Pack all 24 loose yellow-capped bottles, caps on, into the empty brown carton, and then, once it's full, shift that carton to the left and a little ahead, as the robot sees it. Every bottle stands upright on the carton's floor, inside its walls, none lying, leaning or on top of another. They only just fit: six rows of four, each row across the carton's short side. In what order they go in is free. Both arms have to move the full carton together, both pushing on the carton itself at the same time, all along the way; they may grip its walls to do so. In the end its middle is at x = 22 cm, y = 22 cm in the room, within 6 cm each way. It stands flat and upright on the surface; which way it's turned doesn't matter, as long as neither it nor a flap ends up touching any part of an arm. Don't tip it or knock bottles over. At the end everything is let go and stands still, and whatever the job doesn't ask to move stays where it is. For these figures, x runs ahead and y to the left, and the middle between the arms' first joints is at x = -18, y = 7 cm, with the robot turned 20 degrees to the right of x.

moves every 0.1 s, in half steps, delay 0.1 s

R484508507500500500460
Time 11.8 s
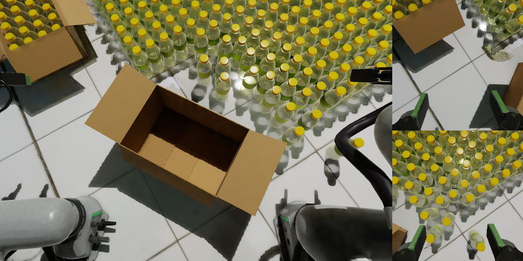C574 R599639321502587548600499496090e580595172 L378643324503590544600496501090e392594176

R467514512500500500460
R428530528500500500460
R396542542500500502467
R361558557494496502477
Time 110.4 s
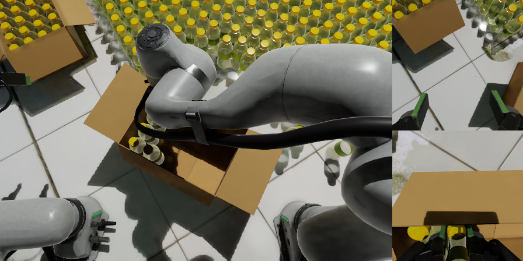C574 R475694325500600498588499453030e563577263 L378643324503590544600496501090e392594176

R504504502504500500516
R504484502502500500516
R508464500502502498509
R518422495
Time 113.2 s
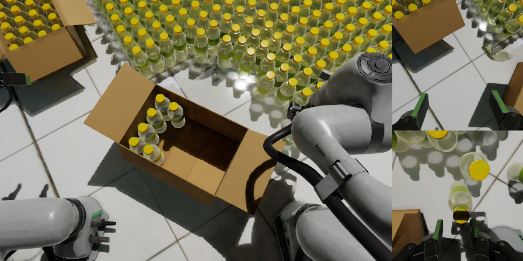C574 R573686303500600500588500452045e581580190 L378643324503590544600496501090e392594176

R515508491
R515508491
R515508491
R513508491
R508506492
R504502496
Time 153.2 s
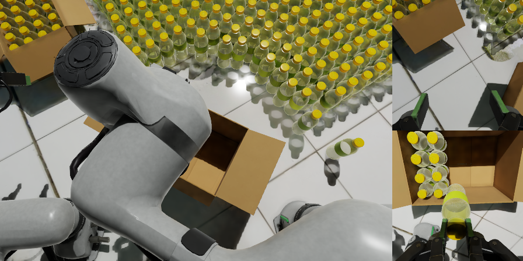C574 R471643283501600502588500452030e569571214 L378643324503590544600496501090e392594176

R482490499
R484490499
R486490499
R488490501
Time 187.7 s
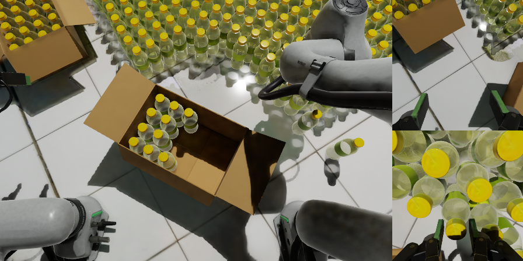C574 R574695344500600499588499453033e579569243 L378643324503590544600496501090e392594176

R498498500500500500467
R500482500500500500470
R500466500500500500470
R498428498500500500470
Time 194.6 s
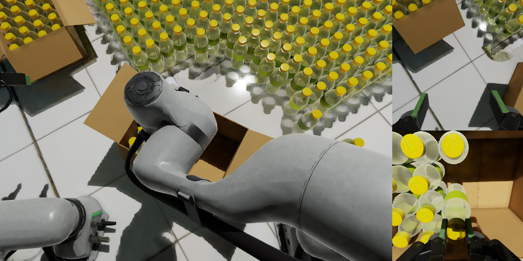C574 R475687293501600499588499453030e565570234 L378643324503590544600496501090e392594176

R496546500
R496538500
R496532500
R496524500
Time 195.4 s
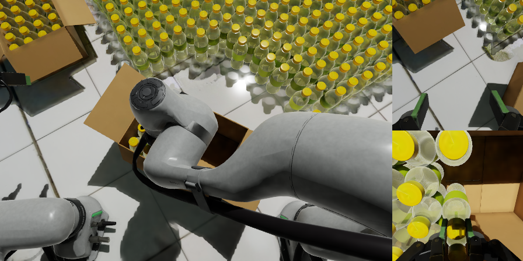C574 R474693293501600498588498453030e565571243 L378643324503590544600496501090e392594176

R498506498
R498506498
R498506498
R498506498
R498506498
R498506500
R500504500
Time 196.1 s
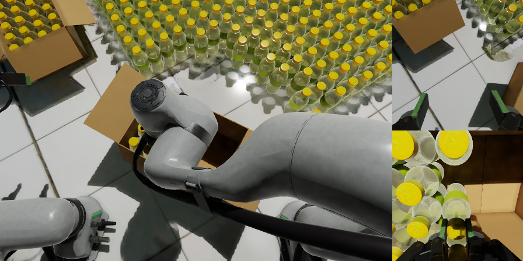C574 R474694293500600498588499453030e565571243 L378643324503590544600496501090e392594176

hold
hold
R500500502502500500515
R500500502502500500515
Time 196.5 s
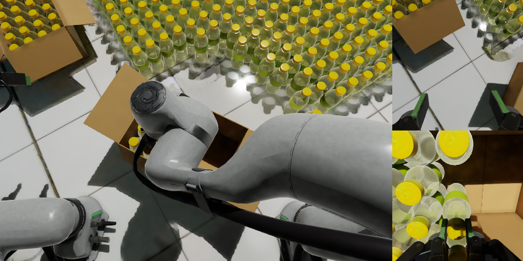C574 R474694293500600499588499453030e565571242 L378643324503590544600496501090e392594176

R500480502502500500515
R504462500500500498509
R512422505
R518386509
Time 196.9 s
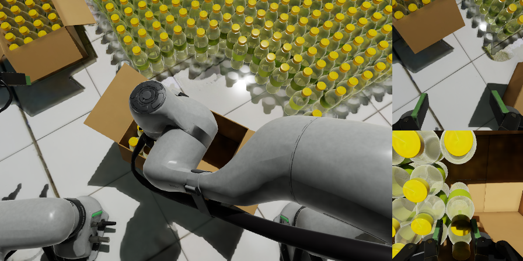C574 R472691293498600500587501452045e565571239 L378643324503590544600496501090e392594176

R551390555
R581408594500496496500
R606446624498496496500
R617478636492496498500
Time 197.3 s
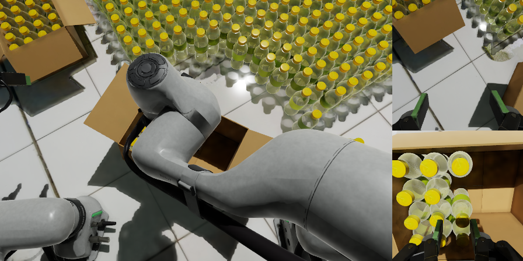C574 R479676306499600504587503451045e565570231 L378643324503590544600496501090e392594176

R617496640490494497500
R615504642488494497500
R608506644488492497500
R602508644488492497500
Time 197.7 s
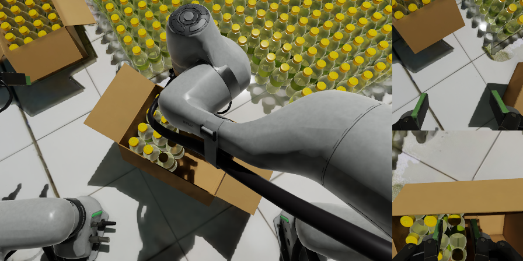C574 R495674327500600505587503450045e567570236 L378643324503590544600496501090e392594176

R600510646488492499500
R600512646486494499500
R600516648486494499500
R600520648486494499500
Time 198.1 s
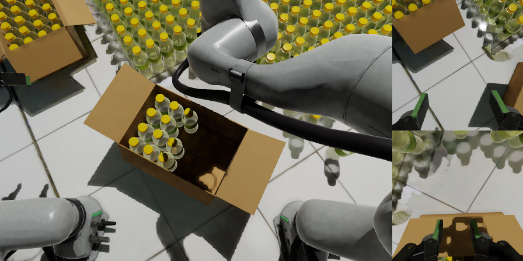C574 R513674354500600506587503450045e573572253 L378643324503590544600496501090e392594176

R593530639486492499500
R587536631486492499500
R574544614486492499500
R565550600486494499500
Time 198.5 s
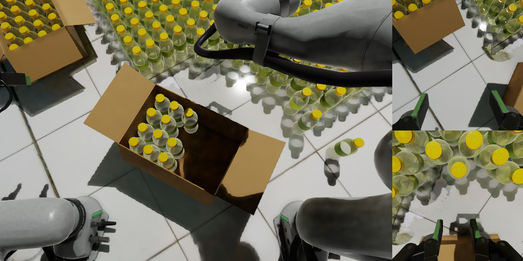C574 R527676375500600505587503450045e579577269 L378643324503590544600496501090e392594176

R550556575488494499500
R539562554488494497500
R524558529488492495500
R515552513490492495500
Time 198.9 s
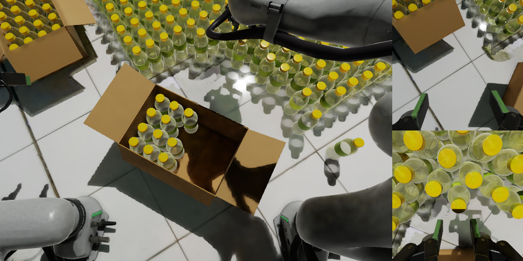C574 R533683386498600503587503450045e583583279 L378643324503590544600496501090e392594176

R508538502492492496500
R508526496492492496500
R510518497494494496500
R510516497494494496500
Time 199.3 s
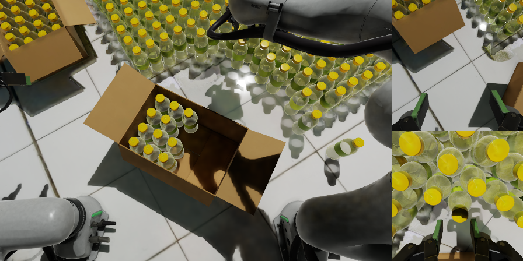C574 R533685387498600502587503450045e583585281 L378643324503590544600496501090e392594176

R512516495494494496500
R510518495494494496500
R510518493492494496500
R510518493492494496500
R510518493492494496500
R512520493492494496500
R512520493492494496500
R508518492494494496500
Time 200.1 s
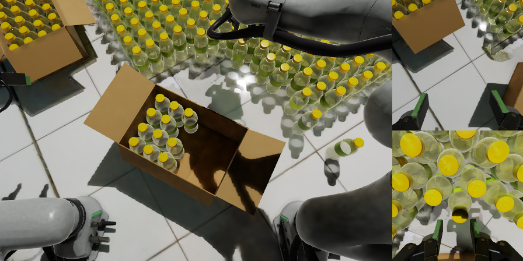C574 R533685387498600502587502451045e583585282 L378643324503590544600496501090e392594176

R508512492494494496500
R506510492494496496500
R508510492494496496500
R508510492494496496500
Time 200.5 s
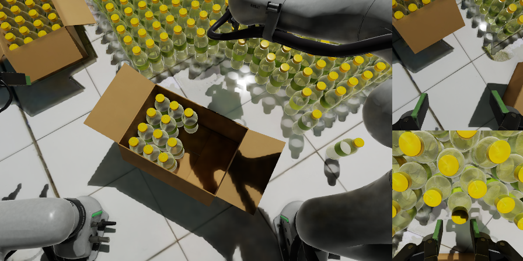C574 R533686387499600502587502451045e583586282 L378643324503590544600496501090e392594176

R510510493494496496500
R510510493494496496500
R510510493494496496500
R510510493494496496500
R510510493494496496500
R506510494496496498500
R504506496
R502504498
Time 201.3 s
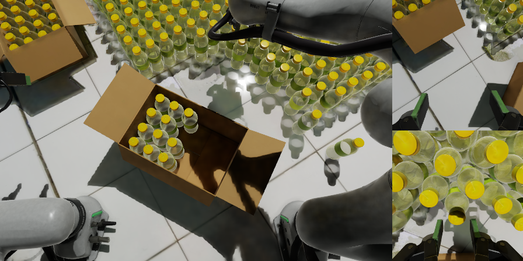C574 R534687386500600500588500452045e583586282 L378643324503590544600496501090e392594176

hold
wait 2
R500512498
R500524498
R500538498
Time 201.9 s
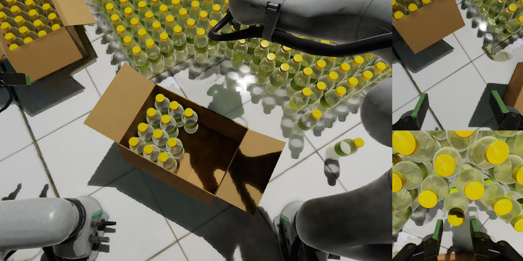C574 R535688386500600500588500453045e583586283 L378643324503590544600496501090e392594176

R498548500
R498544502
R498538504
R498524504
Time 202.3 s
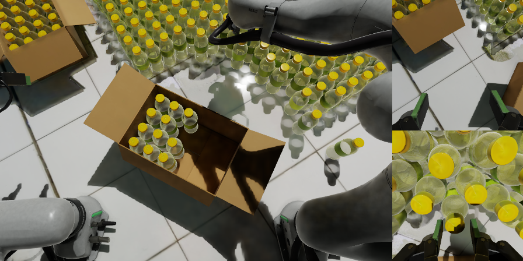C574 R535694386500600497589498454045e583588285 L378643324503590544600496501090e392594176

R498512502
R498506502
R498504502
R498504502
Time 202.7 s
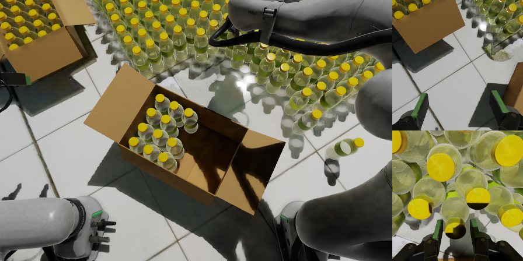C574 R535695386500600497589499454045e583589286 L378643324503590544600496501090e392594176

R498504502
hold
hold
hold
R502498496
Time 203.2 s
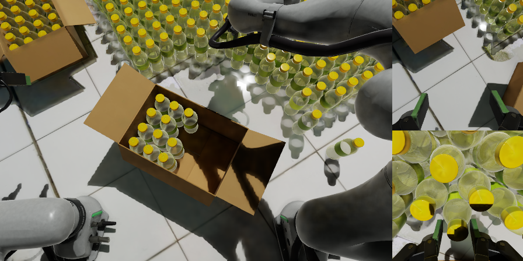C574 R534696387499600499589500454045e583589286 L378643324503590544600496501090e392594176

R504494496
R504494496
R504494498
R502496498
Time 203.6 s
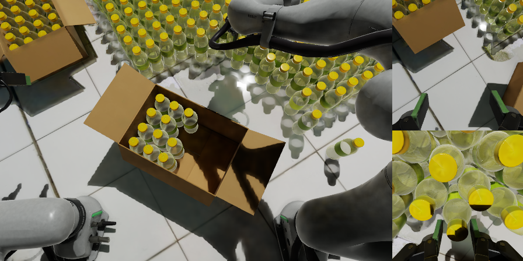C574 R534696386500600500589500453045e583588285 L378643324503590544600496501090e392594176

R502496498
hold
hold
R502498498498502498460
R502498498498502498460
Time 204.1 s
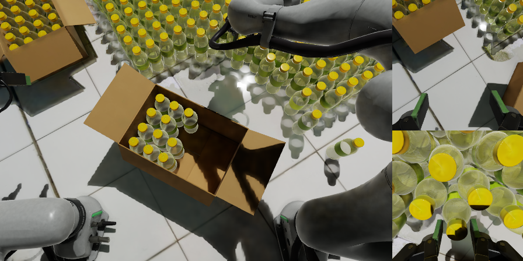C574 R534696386500600500588500453043e583588285 L378643324503590544600496501090e392594176

R502496498498500500460
R500496498498500500467
R500480498498500500470
R500464498498500500470
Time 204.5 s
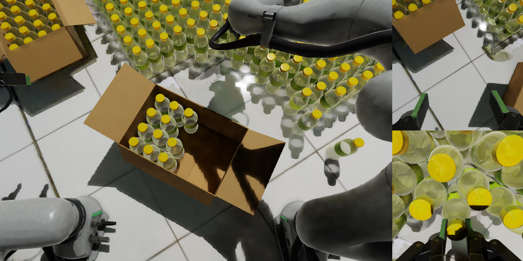C574 R534696386500600500588500453030e583588285 L378643324503590544600496501090e392594176

R500426498498500500470
R500392496
R493348488
R485316479
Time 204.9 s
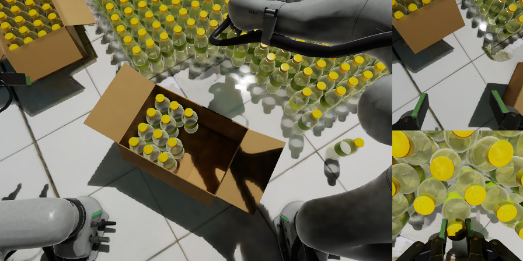C574 R535689387501600501588500452030e582586282 L378643324503590544600496501090e392594176

R472302460
R459302444496494502490
R442320417496494504490
R429338398494494504490
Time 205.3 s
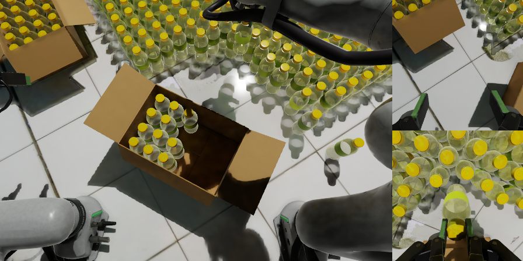C574 R531660381502600502587499451030e579579271 L378643324503590544600496501090e392594176

R419368375494494504490
R411392361494496504490
R404422349494498504490
R403448339
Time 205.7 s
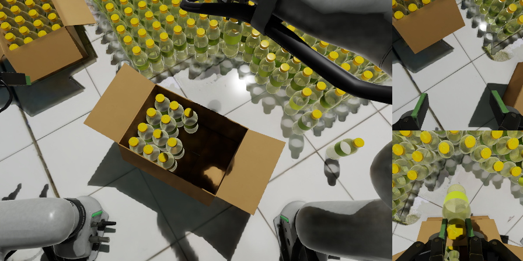C574 R519644366501600501588500452030e575574259 L378643324503590544600496501090e392594176

R405470333
R405482331
R407488331
R409488335
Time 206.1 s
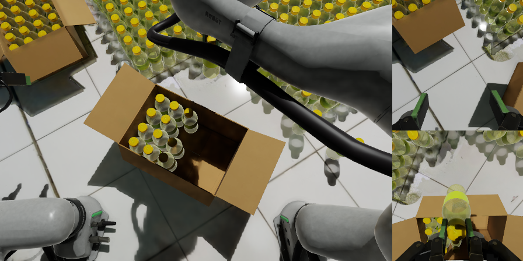C574 R501640340500600500588500453030e571570243 L378643324503590544600496501090e392594176

R414490345
R418490357
R427496376
R434502392
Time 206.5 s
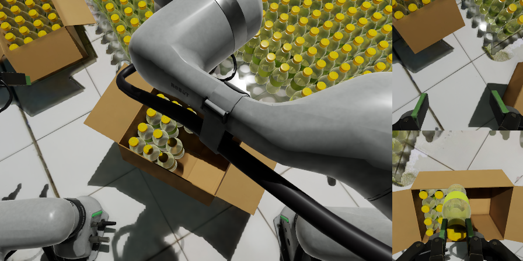C574 R490640321501600500588499453030e569570231 L378643324503590544600496501090e392594176

R446512417
R453522437
R466522462
R473520477
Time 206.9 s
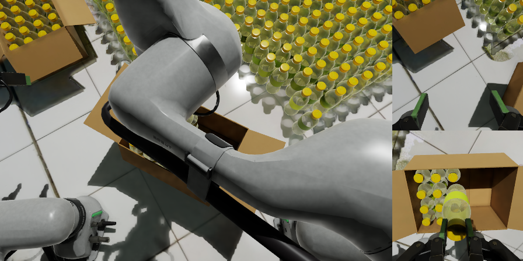C574 R484644308503600500588498452030e568570225 L378643324503590544600496501090e392594176

R479508487
R478498491
R478490491498498506490
R476486491498498506490
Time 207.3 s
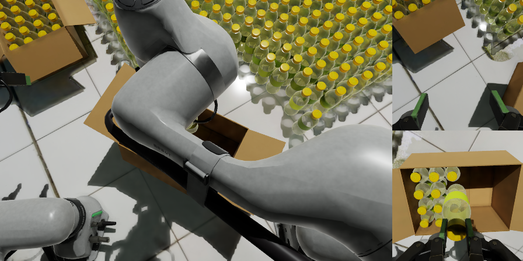C574 R484647307503600500588498452030e568570224 L378643324503590544600496501090e392594176

R477486489498498506490
R477486489498498506490
R479486489498496506490
R479486489498496504490
R479484489498496504490
R479484489498496506490
R478484491498498506490
R478484491498498506490
R478486491498498506490
R478486491498498506490
R480486491498498504490
R480486491498498504490
R480486491498496504490
R480486491498496504490
R480486491498496504490
R480486491498496504490
R480486491498496504490
R480484493498498506490
R484486495
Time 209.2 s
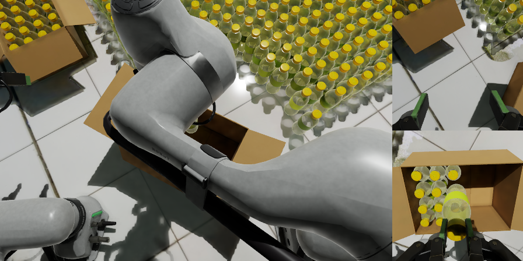C574 R482647306502600501588498452030e568570224 L378643324503590544600496501090e392594176

R492488500
R496492502
R496494502
R498494502
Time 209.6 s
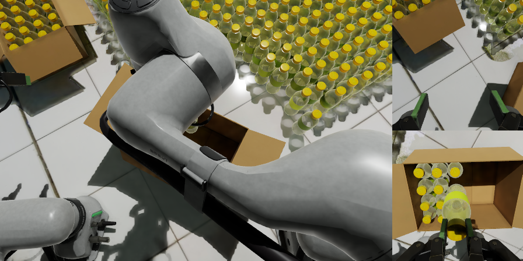C574 R481646306501600501588500452030e568570223 L378643324503590544600496501090e392594176

R498512502
R498528502
R498560502
R498586502
R498604502
R500610502
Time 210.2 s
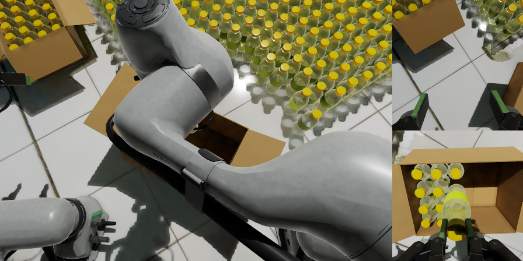C574 R481653306500600501588500452030e568570224 L378643324503590544600496501090e392594176

R500610502
R500610504
R500608506
R500608506
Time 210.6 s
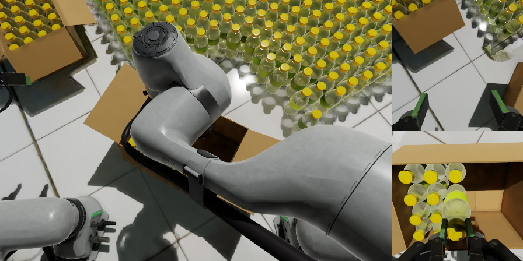C574 R481671305499600500588501453030e567570229 L378643324503590544600496501090e392594176

R500602506
R498598506
R496582504
R496570504
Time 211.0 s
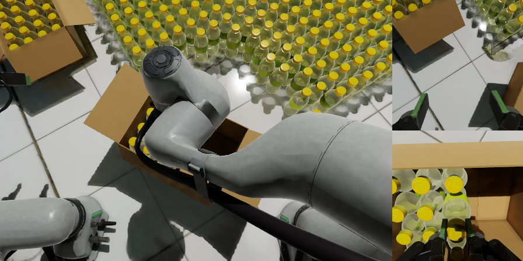C574 R481685305500600500588500453030e567570236 L378643324503590544600496501090e392594176

R496554504
R496544504
R496534504
R496530504
